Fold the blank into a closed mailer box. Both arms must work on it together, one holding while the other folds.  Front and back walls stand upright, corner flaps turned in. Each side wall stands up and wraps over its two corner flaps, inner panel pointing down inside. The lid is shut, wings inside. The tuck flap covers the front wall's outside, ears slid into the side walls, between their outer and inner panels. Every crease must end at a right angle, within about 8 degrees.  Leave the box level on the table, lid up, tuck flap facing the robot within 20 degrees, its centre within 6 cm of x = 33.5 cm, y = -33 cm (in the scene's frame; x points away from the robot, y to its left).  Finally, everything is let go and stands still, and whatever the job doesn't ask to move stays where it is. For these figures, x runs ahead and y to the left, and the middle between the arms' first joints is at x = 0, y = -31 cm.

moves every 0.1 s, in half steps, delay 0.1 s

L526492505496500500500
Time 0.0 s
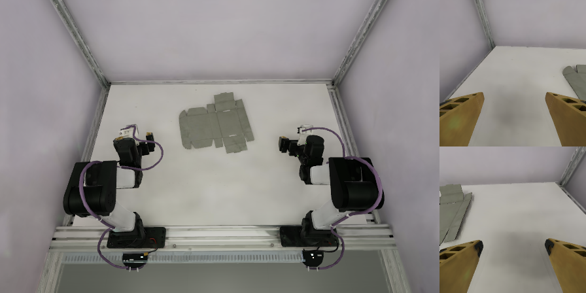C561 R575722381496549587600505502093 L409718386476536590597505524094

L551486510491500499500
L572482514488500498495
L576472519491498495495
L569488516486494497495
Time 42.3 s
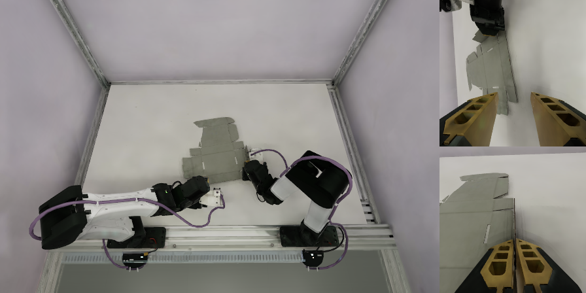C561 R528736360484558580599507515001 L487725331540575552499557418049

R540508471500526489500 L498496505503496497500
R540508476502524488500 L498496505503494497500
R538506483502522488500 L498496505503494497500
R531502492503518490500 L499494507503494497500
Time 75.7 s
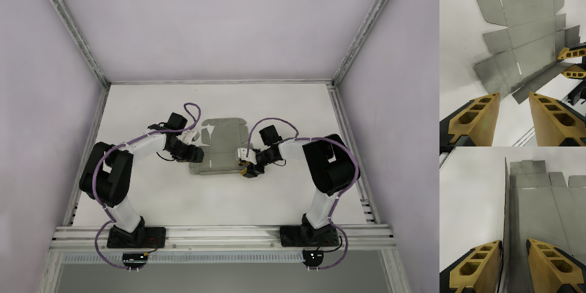C561 R521734355431572496497503600036 L475729360546588506587456478045

R499508496 L500432571520452475500
R499504498 L497432572522450478500
L494432576522450480500
L500446597529460480500
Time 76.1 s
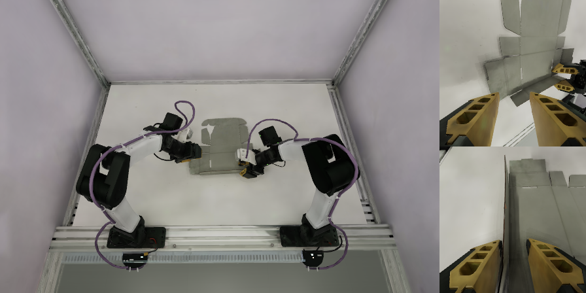C561 R520735354431573497498502600036 L473729362548587511587451500046

L507462620535470480500
R499504498 L513476635539478480500
L512484644541482479500
L512472650548482479500
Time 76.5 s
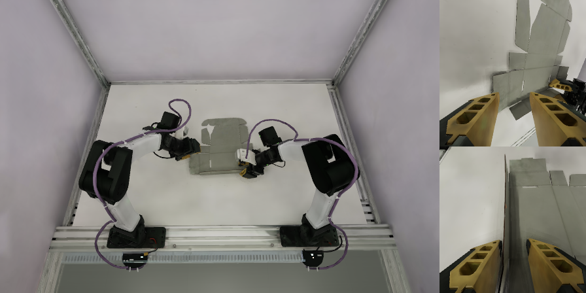C561 R520735354432573497498502600036 L471733369550585517585448513046

L515446634550486480500
L515436625551490482500
L516434621549490483500
L512442622547490483500
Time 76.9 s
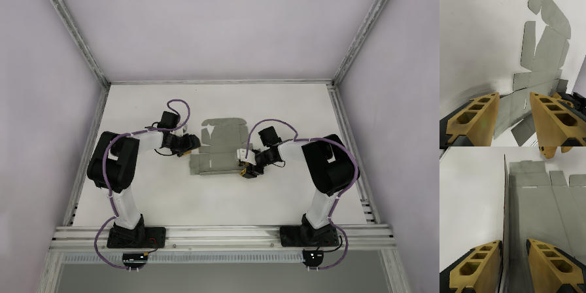C561 R520735354432573497498502600036 L471737378552582524581444515046

L510446617545490484500
L509442608544490487500
L511438603544492487500
L510440595541492490500
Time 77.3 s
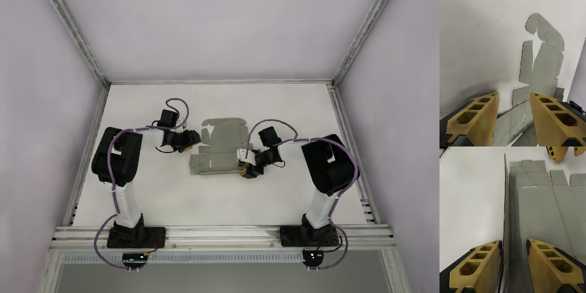C561 R520735354432573497498502600036 L472739386554579529579440515046

L506444590539492491500
L504444580538492492500
L500440571536492494500
L500436560535494495500
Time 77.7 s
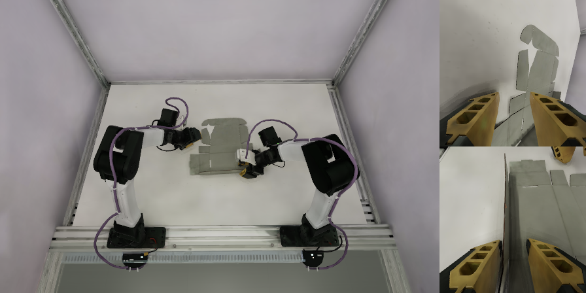C561 R520735354432573497498502600036 L472738389556576533577438513046

L499434556533494496500
L499434556533494496500
L499434556533494496500
L499434556533494496500
L499434556533494496500
L500436554533494496500
L503438551531496496500
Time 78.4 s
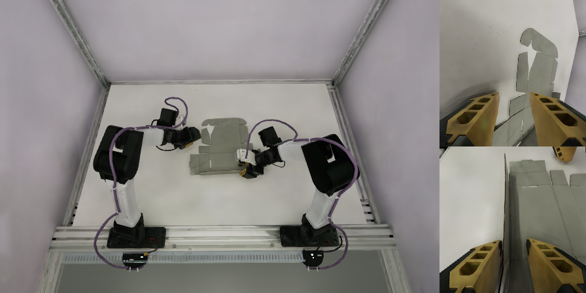C561 R520735354432573497498502600036 L472738390556575534577437513046

L504446543527496498500
L501460536522496500500
L501464534519496499500
L503464533519496499500
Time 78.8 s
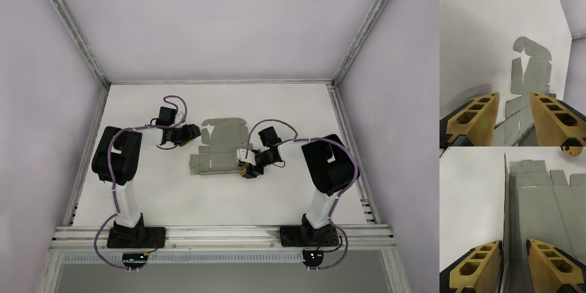C561 R520735354432573497498502600036 L472735392557573538576436511046

L503464533519496499500
L503464533519496499500
L503464533519496499500
L502464532520498501500
L502464532522498500500
L503464533522498500500
L503464533522498500500
L502464532520498501500
L502466532520498501500
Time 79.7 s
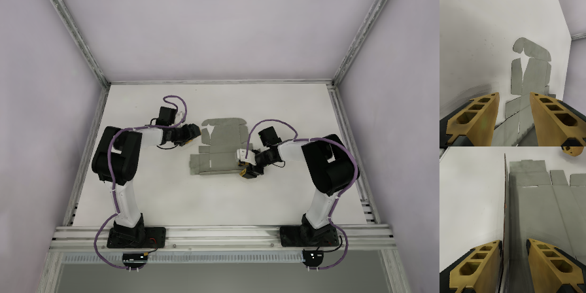C561 R520735354432573497498502600036 L472735393557573538576435511046

L502466532520498501500
L502466532520498501500
L502466532519498499500
L501466530519498499500
L502466527517498500500
L501468525515498500500
L501470525515498500500
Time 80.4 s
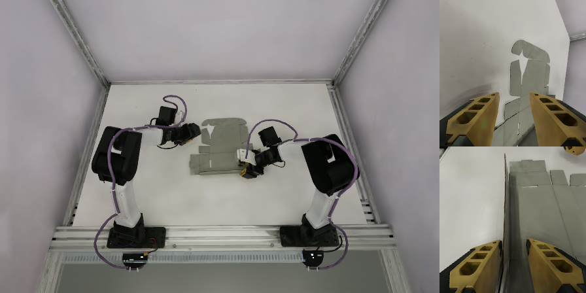C561 R520735354432573497498502600036 L472734393557572540576435510046

L501472523515498500500
L501472523515498500500
L501472523515498500500
L503472523514498499500
L503472523514498499500
L502474521513498499500
L502474521513498499500
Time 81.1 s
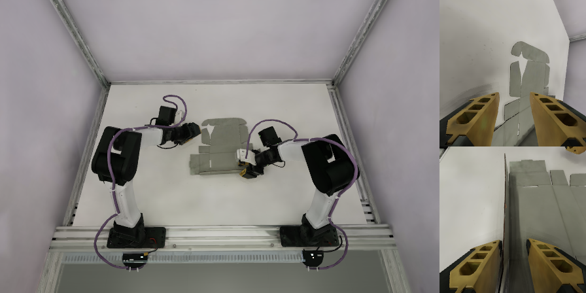C561 R520735354432573497498502600036 L472734394556572540576435510046

L502474521513498499500
L502474521513498499500
L502474521513498499500
L502474521513498499500
L503476518513500499500
L502480516510500498500
L502488510506500500500
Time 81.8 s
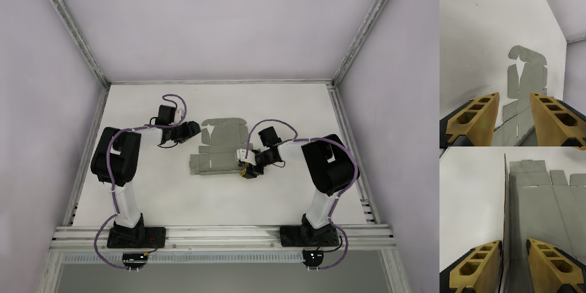C561 R520735354432573497498502600036 L472731395556570543576435508046

L501494508
L500494506
L502494506
L502494506
L502494506
L502494506
L502494506
L502494506
L501496504
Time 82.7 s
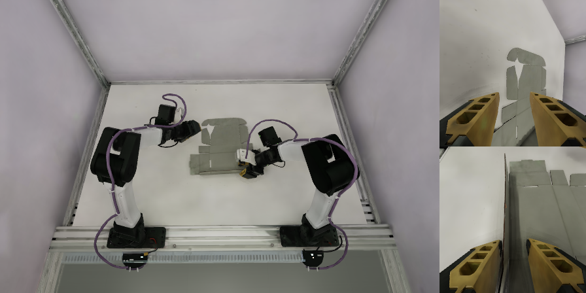C561 R520735354432573497498502600036 L472731396556570544576435507046

hold
hold
hold
R500498500500500500464
R500498500500500500464
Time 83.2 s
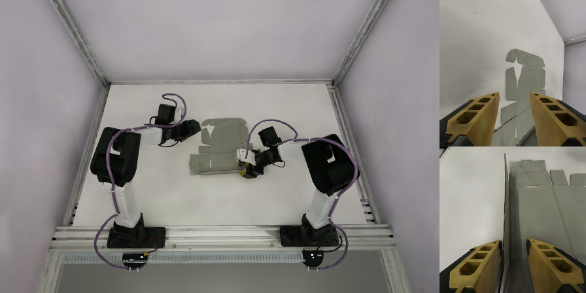C561 R520735354432573497498502600026 L472730397556569545575435507046

R500500500500500500485
hold
hold
hold
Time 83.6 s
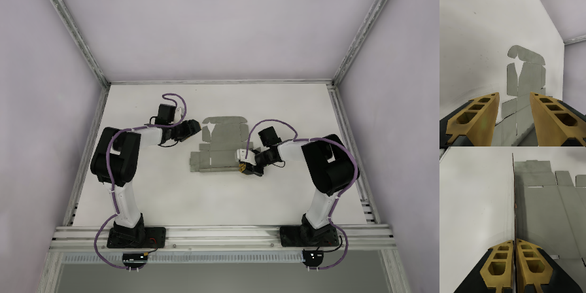C561 R520735354432573497498502600001 L472730397556569545575435506046

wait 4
R500492500499500507500 L509518494496500501500
R500486500498498516500 L515534488495500504500
R499486498498498516500 L513536489495500504500
R499486498498498518500 L510546487493498505500
R500486500501498519500 L507558484491496504500
R501486502501498519500 L504564483488496503500
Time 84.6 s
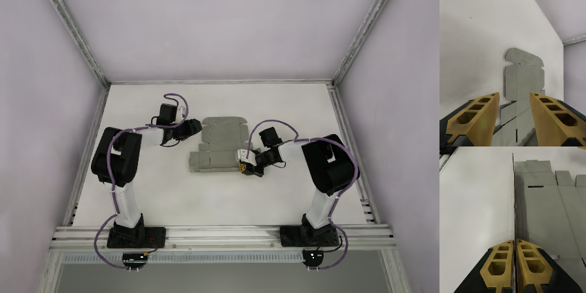C561 R520735353429570496497503600001 L473729398555568548576435504046

R501486504502498521500 L508572482486496503500
R501486504502498521500 L511576478484498502500
R501486504504498520500 L513576478486498501500
R500486504502498516500 L508568477485498500500
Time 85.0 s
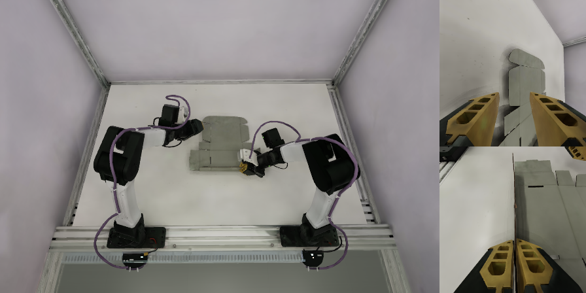C561 R521735353425566496498504600001 L475731399555568549576435504046

R500488504503498512500 L504556479487498499500
R500492504503498507500 L503546480487500499500
R500494504502498506500 L503542481486502497500
R500496504503500503500 L503538481486502497500
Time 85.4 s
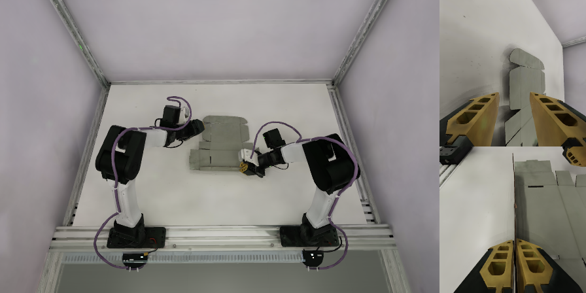C561 R521735353424564496498504600001 L476732400555567550576435503046

R500496504 L503538481486502497500
R500494504 L503538481486502497500
R502494506 L503538481486502497500
R502496506 L503538481486502497500
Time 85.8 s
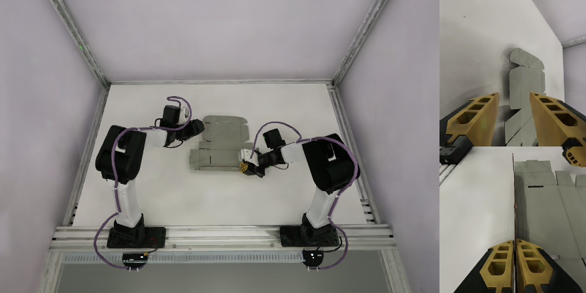C561 R521735354424564496498503600001 L476732400555567550575435504046

R502496506 L503536481488502496500
R501496504 L504530483490502497500
R501496504 L503518486493502499500
R501496504 L502512488
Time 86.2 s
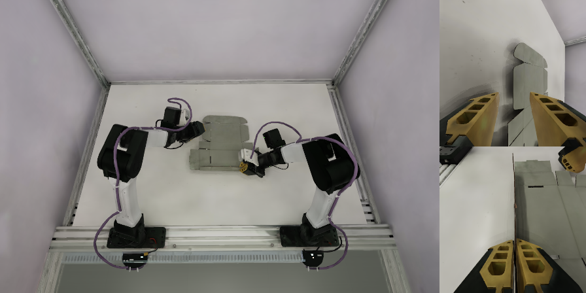C561 R521735354423564496498503600001 L476735399556568547575434506046

R501496504 L500512489
R501496504 L500512489
R501494504 L500512489
R501496502 L500512489
R501496502 L499512492
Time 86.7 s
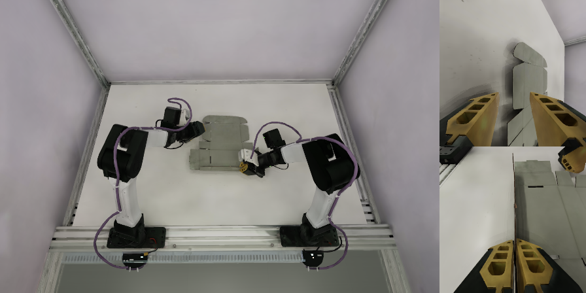C561 R521735354423564496498503600001 L476735399557568547575434506046

R501494502 L499512492
R501494502 L500510494
R501494502 L500508494
R501494502 L498508494
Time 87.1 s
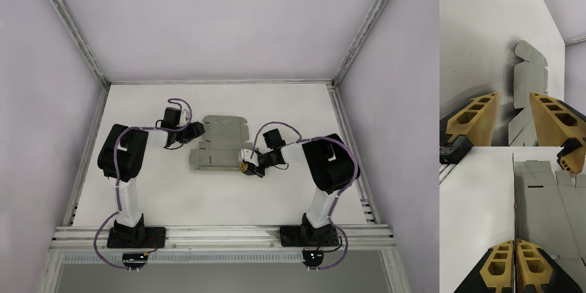C561 R521735354423564497498503600001 L476736398557568546575434506046

R501494502 L498508494
R501494502 L499506496
R501496502 L500506496
R501496502 L499506496
R501496502 L499506496
R500496500 L499506496
R500496500 L500506496
R498496501 L499506496
R498496501 L499506496
R498496501 L499506496
R498496501 L499506496
R498496501 L513498506502500499500
R498496501 L528490517504500500500
R498496501 L539490517
R500496500 L546486518506500500500
L543488517507496501500
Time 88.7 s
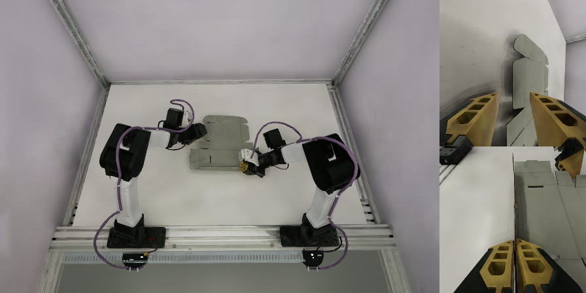C561 R521735354423564497498503600001 L480737397558568544574433506046

L538488519505494502500
L521494515503494503500
L507498512501494504500
R500492504501500493500 L498498512501494504500
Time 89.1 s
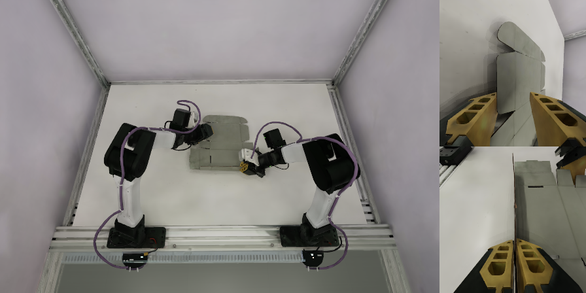C561 R521735354423564496498503600001 L485737396560568543573432505046

R498486505502500484500 L496498512504494505500
R497482508503500481500 L496498512504494505500
R496478512508502482500 L496498512504494505500
R496486506505500481500 L496498512504494505500
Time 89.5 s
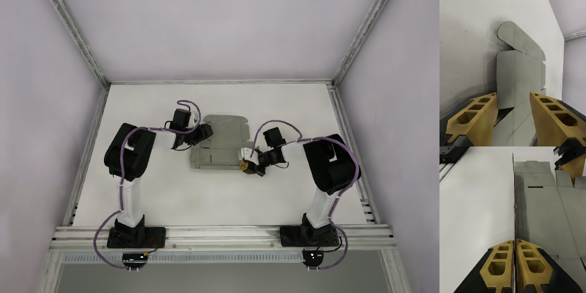C561 R521733355425566498498502600001 L486737396560568543573432506046

R497496499501500480500 L496498512504494505500
R497502499498502479500 L496498512504496505500
R497504499498502479500 L498498512504496505500
R499508498498500484500 L497498510
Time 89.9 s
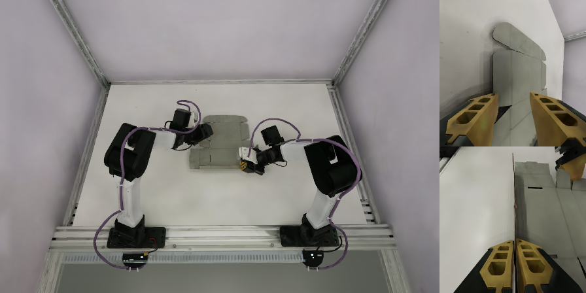C561 R520733355429570498498500600001 L485737396559568544573432506046

R499510498498500490500 L499498509
R499514496497500493500 L499498509
R499516496498500494500 L499498509
R500516494495500493500 L499498509
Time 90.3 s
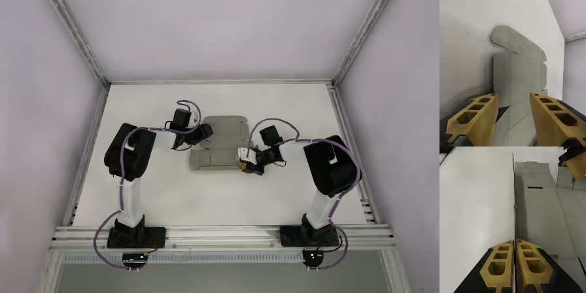C561 R520733355430571498498500600001 L485737397559568544574433506046

R500516494495500493500 L499498509
R500516494495500493500 L499498507
R500516494495500493500 L500498506
R500516494495500493500 L500498504
R500514496497500493500 L501498504
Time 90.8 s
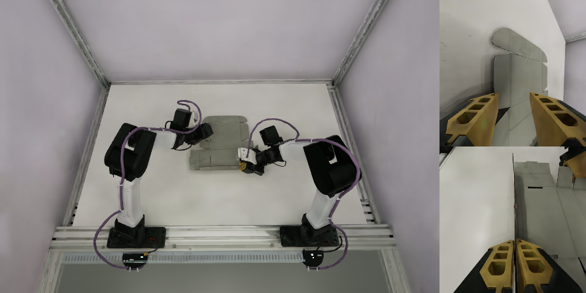C561 R520734355430572498498501600001 L485737397557568545574433507046

R500510496 L501498504
R499506498 L501498504
L501496504
L501498504
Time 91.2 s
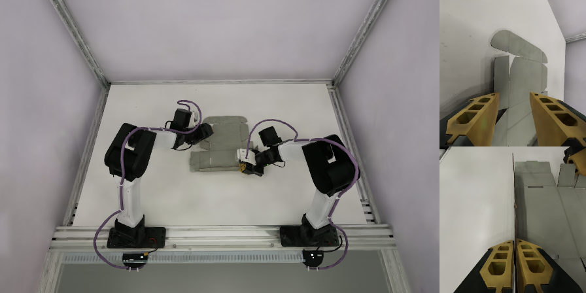C561 R520735354431573497497501600001 L485737397557568545574433507046

hold
hold
hold
hold
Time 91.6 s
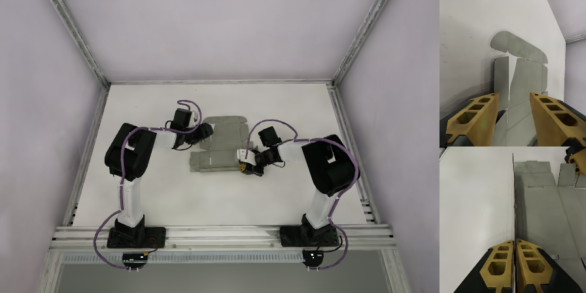C561 R520735354432573497497501600001 L485737398557568546574434507046

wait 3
L498502490494502511500
L496508480490504523500
L496512480488504530500
L496518480490504534500
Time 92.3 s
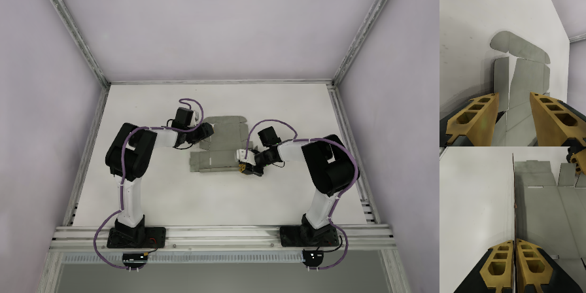C561 R520735354432573497497501600001 L485737397554572544578437508046

L492516486494502535500
L491514488494502535500
L489516489495502536500
L487514490495502536500
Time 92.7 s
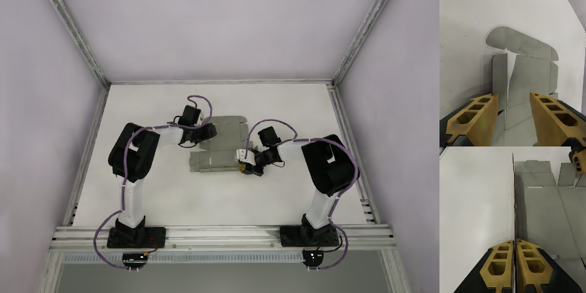C561 R520735354432573497497501600001 L487738397544579543586449507046

L487514490497502536500
L485512489497502536500
L484512491497500536500
L484512491495500536500
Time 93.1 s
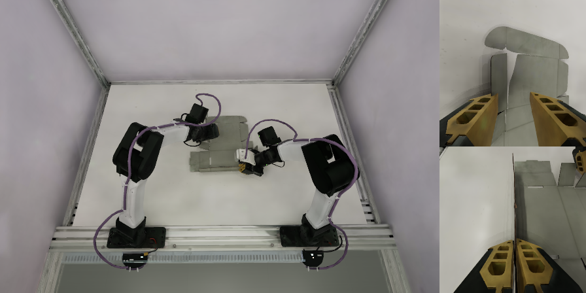C561 R520735354432573498497501600001 L487738397532585543592462506046

L484512491495500536500
L481512490495500536500
L480512488495500536496
L478510489495500536500
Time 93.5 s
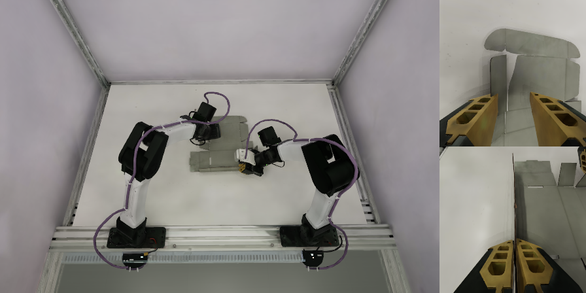C561 R520735354432573498497501600001 L487739398520588543597475506046

L478510489496500538500
L478510489496500538500
L478510489494500539500
L478510487494500539500
